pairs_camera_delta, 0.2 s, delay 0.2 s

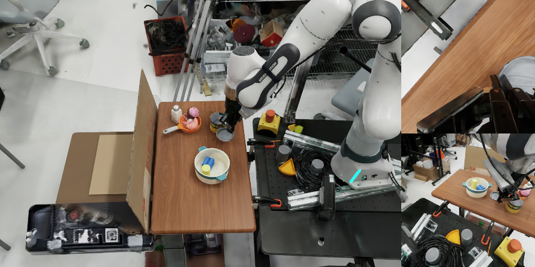R 114 -17 1471, -6 71 70, -70 47 -54, 6. Camera 1188, 0 -64 -77

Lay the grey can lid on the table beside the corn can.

position x=-5 y=+30 z=+42 rotation rx=-0.9 ry=+0.5 rz=-1.0 grip=-6
